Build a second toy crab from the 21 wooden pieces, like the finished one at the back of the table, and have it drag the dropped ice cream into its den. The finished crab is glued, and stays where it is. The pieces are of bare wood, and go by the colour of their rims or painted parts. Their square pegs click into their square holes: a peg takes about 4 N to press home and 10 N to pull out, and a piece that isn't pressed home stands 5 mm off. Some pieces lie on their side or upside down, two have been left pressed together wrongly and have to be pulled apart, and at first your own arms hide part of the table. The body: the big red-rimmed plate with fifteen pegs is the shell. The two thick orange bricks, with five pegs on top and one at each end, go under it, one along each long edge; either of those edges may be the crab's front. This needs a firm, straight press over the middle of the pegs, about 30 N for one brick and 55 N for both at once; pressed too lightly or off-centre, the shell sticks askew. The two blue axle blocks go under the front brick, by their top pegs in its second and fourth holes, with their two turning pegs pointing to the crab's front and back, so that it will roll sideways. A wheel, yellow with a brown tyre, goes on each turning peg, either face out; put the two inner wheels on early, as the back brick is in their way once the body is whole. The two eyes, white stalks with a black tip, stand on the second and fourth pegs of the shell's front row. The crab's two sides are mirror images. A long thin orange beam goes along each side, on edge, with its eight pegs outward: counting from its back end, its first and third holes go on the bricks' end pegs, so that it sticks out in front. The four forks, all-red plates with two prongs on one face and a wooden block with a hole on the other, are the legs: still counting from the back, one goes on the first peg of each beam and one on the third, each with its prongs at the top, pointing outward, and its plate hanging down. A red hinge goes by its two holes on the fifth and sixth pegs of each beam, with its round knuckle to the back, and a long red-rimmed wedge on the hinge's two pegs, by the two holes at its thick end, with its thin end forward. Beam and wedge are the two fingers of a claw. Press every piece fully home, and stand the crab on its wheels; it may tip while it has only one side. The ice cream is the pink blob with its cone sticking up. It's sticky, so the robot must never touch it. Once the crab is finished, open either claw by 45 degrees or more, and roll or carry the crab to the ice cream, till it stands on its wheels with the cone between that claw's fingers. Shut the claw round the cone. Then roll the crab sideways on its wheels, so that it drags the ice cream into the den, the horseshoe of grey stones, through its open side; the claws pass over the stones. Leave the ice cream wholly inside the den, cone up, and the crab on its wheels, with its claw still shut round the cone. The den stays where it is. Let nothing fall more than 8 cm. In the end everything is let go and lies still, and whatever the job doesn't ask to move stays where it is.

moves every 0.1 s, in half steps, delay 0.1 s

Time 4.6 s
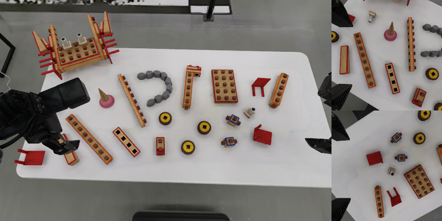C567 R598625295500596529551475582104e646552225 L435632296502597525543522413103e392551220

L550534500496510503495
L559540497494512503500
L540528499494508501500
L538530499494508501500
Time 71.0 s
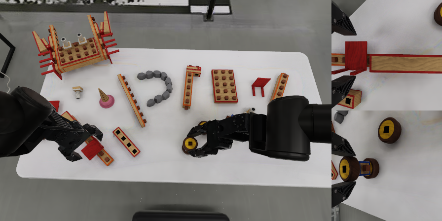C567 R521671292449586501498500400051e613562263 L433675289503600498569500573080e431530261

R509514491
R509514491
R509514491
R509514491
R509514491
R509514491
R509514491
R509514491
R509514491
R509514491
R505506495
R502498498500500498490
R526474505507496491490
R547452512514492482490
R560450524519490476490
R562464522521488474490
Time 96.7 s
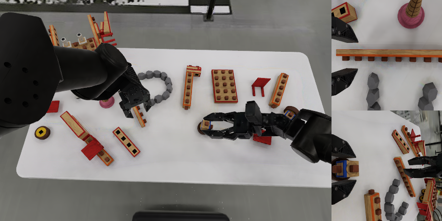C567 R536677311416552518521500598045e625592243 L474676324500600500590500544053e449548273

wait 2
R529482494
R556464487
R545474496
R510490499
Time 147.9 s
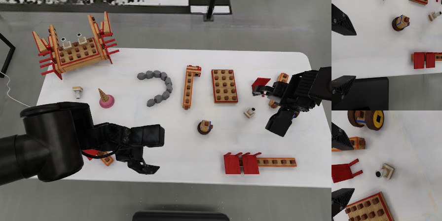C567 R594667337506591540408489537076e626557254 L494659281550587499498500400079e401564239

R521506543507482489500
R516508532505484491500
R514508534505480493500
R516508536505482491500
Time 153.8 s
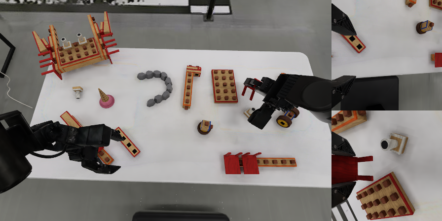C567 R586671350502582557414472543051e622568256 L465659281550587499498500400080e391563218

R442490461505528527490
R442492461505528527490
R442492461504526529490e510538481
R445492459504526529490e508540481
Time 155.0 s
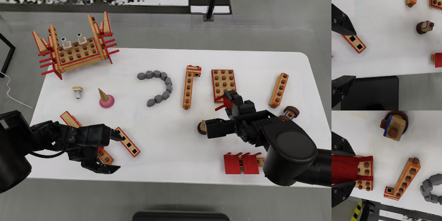C567 R556663330495573569483432571051e621590247 L464659281550587499498500400080e391563218

R442492461504526531490
R441494458502524532490
R442492461502524532490
R446494463502526532490
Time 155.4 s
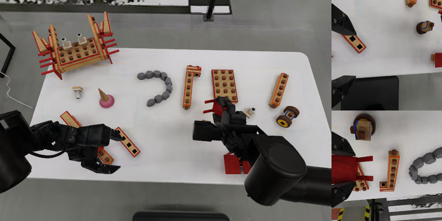C567 R545660323493568573511428569051e614604242 L464659281550587499498500400080e391563218

R444496463502524534490
R446504461502524534490
R448508461502524534490
R449518459500524534490
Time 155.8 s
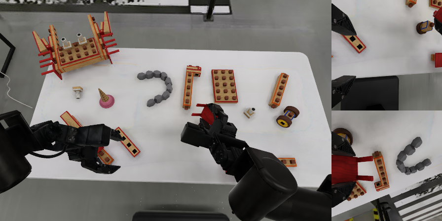C567 R535659317490564576539432562051e602619230 L464659281550587499498500400080e391563218

R450524462500524534490e421564393
R451532460500524534490e418552383
R449540455498524534490
R453538458498524536490
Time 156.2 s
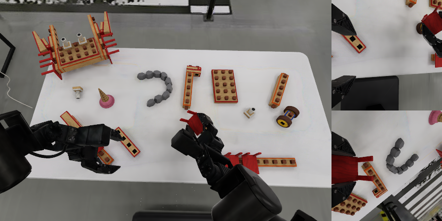C567 R524662310488560579564443552051e588630210 L464659281550587499498500400080e391563218

R453536460498522536490
R455538458496522534490
R453538460498522534490
R453538460498522536490e473492440
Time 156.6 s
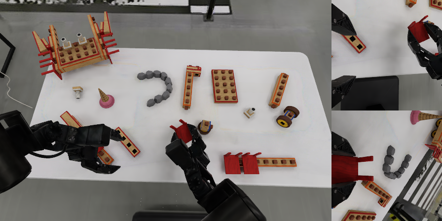C567 R514667303486556582583462541051e575632191 L464659281550587499498500400080e391563218

R457538458498520534490e493494461
R477522477500510518490
R478522479498510516490
R472514482499512520490
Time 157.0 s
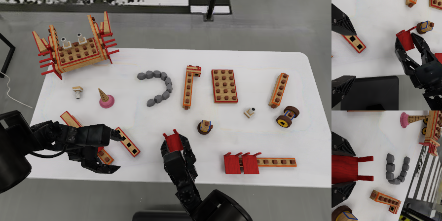C567 R506673297484553583593480531051e572631183 L464659281550587499498500400080e391563218

R471520476498510518490e501498494
R480514483500508512490
R481510488501506510490
R483510488499504510490e513502510
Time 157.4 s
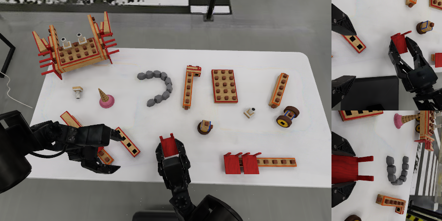C567 R502676295485551584597491523051e571631181 L464659281550587499498500400080e391563218

R483510488499504508490e518504518
R489506495503504506490
R483506492501502508490
R485510488499504508490e512504516
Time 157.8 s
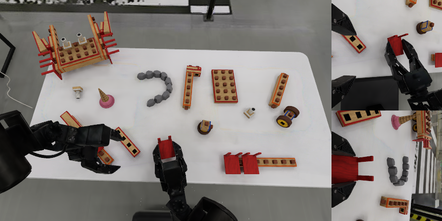C567 R500677293484550585598496520051e573631183 L464659281550587499498500400080e391563218

R487508490499504506490e517504522
R490502497
R494498499
hold
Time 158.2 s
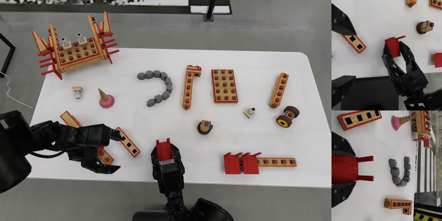C567 R498679292485550585598500518051e575632186 L464659281550587499498500400080e391563218

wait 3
R498504500
R498510504502498500490
R497514506e520504531
R500510504e524504535
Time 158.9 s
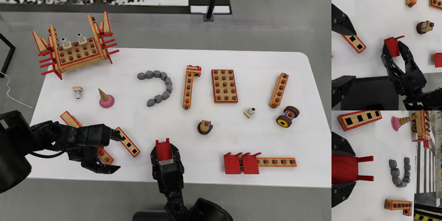C567 R498680292484550585598500518051e575632186 L464659281550587499498500400080e391563218

R500506504
R496508501
R498510500e510500515
Re510500515
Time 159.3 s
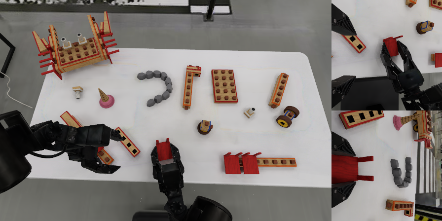C567 R498682293484550585598500519051e578632191 L464659281550587499498500400080e391563218

hold
hold
hold
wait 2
R502498500500500500523
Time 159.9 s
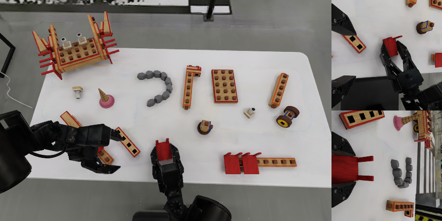C567 R497682293484549585598500519051e579633192 L464659281550587499498500400080e391563218

R500498500500500500523
R500500500500500500521
R500500500500500500509
hold
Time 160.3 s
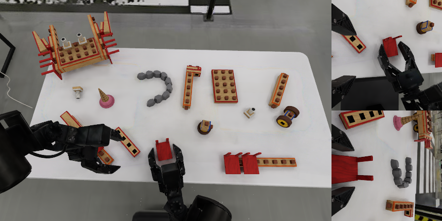C567 R498682293484549585598500519072e579633192 L464659281550587499498500400080e391563218

hold
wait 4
R505486474 L520506504499496508500
R510470449 L539512507498494516500
R506478454 L542504503500500512500
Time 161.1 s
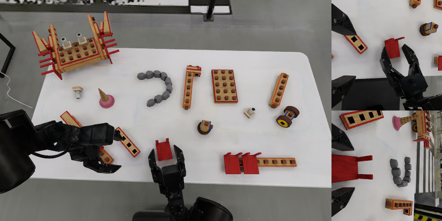C567 R498680290484549586598500519073e581632191 L466660282546589500501499400080e392563221

R525476475e545496498 L544506505500498516500
R550466488e564492504 L553514511497492522500
R557460493 L565510510499496522500
R559464495 L557512511499494522506
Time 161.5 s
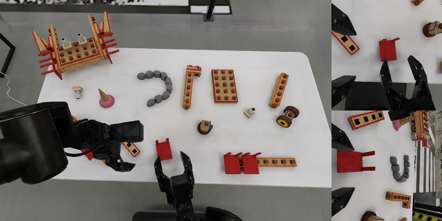C567 R505674285483550585598500519073e590631189 L475663283534594501506498400080e399563236

R569474497 L556514507497494522506
R573476499 L555514509499494522505
R553482499 L541510507500496514500
R553482499 L541510507498496514500
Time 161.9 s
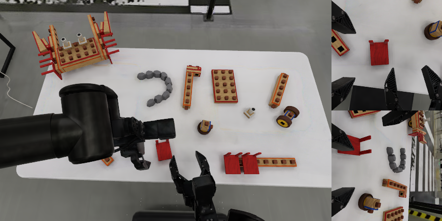C567 R517668284483549585598500519073e602627186 L485665285519598501511499401085e413565254

R561478498 L545516510498492520500e590512568
R573474499 L561516510497494522500e610510572
R550480500 L537510511500496516500
R552482501 L523512509501496508500
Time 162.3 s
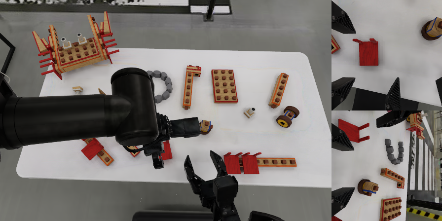C567 R529664283483549585598500519073e613622184 L494668287506600500516499401085e429567266

R563480498 L514520502499496508500
R571476499 L518522498497498506500e542490519
R551482498e536468482 L514516500e534478516
R542486499e528472483 L499506508
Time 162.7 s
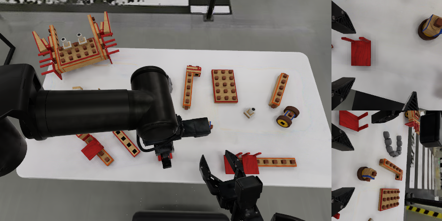C567 R540660283483549585598500519073e622615182 L498672287502600499518499402085e437568269

R540490499
R538490501
R528492500 Le511484505
R522494501 Le511480505
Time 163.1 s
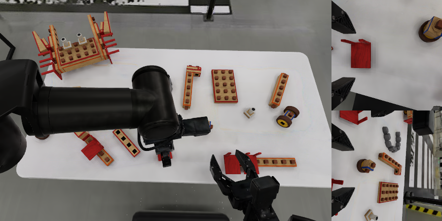C567 R547658282483549585598500519073e628610181 L498672287501600500518499402085e438566270

R518496500 L498500504
R518496500
R516496500
R516496500
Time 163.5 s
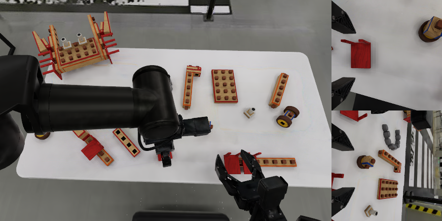C567 R551657282484549585598500519073e631607180 L498672288501600500518500402085e439564271

R516494500 Le509484505
R510498501 Le509484505
R504498500 L498498504
hold
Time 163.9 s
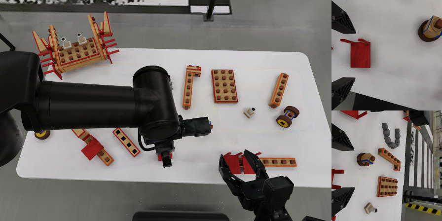C567 R553656282483549585598500519073e632604180 L498672288501600500518500402085e439562271

hold
hold
hold
hold
hold
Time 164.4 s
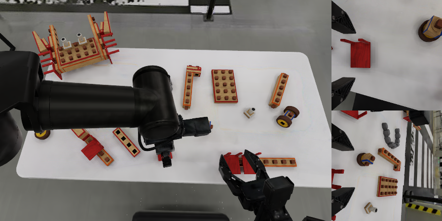C567 R553656282484549585598500519073e633604180 L498672288501600500518500402085e440562271

hold
L500524500500498502500
L500544500
L497546494
L497538494
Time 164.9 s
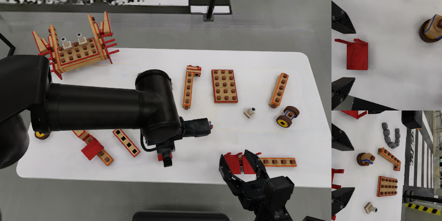C567 R553656282484549585598500519073e633604180 L498677288500600500519500402085e441564271

L500532498
L499530496
L499526496
L499522494
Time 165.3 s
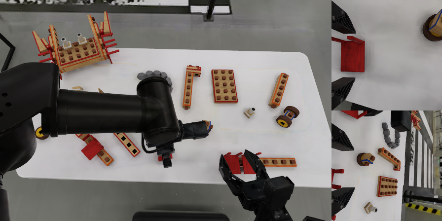C567 R553656282484549585598500519073e633604180 L498683288500600500519500402085e442568271

L499518496
L499516496
L499516496
L500518496
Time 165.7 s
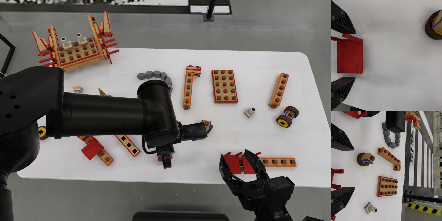C567 R553656282484549585598500519073e633604180 L498686288500600500519500402085e443569271

L500512496500500502460
L499506496500500502460
L499502496498500500460
L498502498498500500460
